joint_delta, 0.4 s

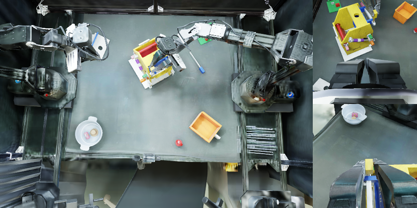R joints -23 -2 21 68 50 -93, 31 2 247, -47 73 -50, 84 54 0, 10. L joints 7 -41 27 1 62 -2, 39 197 327, 8 -65 -76, -99 -13 1, 0. Camera -267 -11 1064, 19 0 -98, 2 -100 1

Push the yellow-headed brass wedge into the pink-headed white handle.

R501508513517493478490
